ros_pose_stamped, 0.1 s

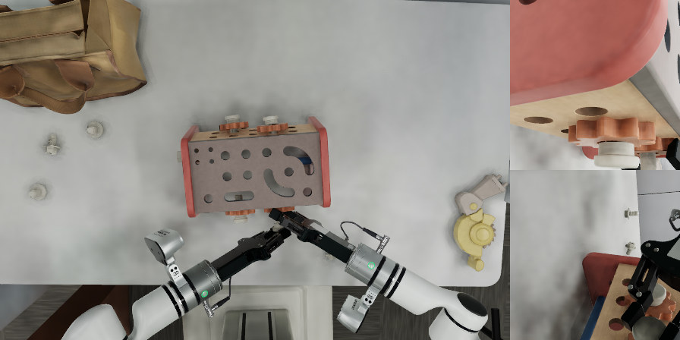R 313 -45 118, 43 82 -37, 11 35 93, 48. L 280 -37 122, 37 -80 -48, 14 -46 88, 25. Camera 489 4 858, -13 0 -99, 0 -100 0
right_pose: {position: {x: 0.3133, y: -0.0451, z: 0.1180}, orientation: {x: 0.172, y: 0.809, z: 0.542, w: 0.152}}
right_gripper: {position: 0.0481}
left_pose: {position: {x: 0.2800, y: -0.0369, z: 0.1220}, orientation: {x: 0.845, y: 0.156, z: 0.126, w: 0.496}}
left_gripper: {position: 0.0252}

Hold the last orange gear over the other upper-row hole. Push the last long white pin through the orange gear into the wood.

right_pose: {position: {x: 0.3135, y: -0.0454, z: 0.1177}, orientation: {x: 0.172, y: 0.809, z: 0.541, w: 0.152}}
right_gripper: {position: 0.0376}
left_pose: {position: {x: 0.2814, y: -0.0368, z: 0.1202}, orientation: {x: 0.845, y: 0.156, z: 0.127, w: 0.496}}
left_gripper: {position: 0.0123}
